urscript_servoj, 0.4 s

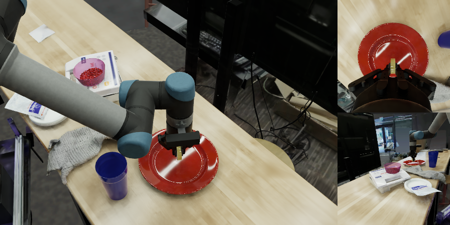R joints -200 -61 99 -129 -90 80, 627 -83 59, 1 0 -100, -98 18 -1, 13. Camera 418 -665 924, 19 64 -74, 96 -29 0
servoj([-3.4877, -1.0563, 1.7251, -2.2431, -1.5680, 1.4016])
rq_move(216)

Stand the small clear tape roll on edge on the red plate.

servoj([-3.4885, -1.0374, 1.7373, -2.2689, -1.5686, 1.4008])
rq_move(255)
